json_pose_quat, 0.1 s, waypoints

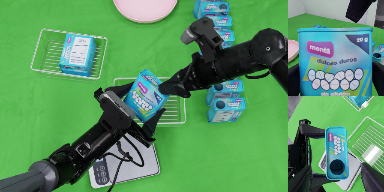R 323 -55 268, 12 72 -69, 60 -61 -53, 61. L 316 0 207, 66 -72 -22, -74 -66 -8, 81. Camera 12 29 948, 38 -3 -92, -8 -100 0
{"right": {"position": [0.323, -0.055, 0.268], "rotation": [0.353, -0.879, -0.269, -0.175], "gripper": 0.061}, "left": {"position": [0.316, 0.000, 0.207], "rotation": [0.226, 0.701, -0.343, 0.583], "gripper": 0.081}}

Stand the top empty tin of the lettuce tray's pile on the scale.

{"right": {"position": [0.327, -0.027, 0.241], "rotation": [0.356, -0.877, -0.273, -0.172], "gripper": 0.060}, "left": {"position": [0.317, 0.000, 0.207], "rotation": [0.225, 0.702, -0.343, 0.582], "gripper": 0.075}}
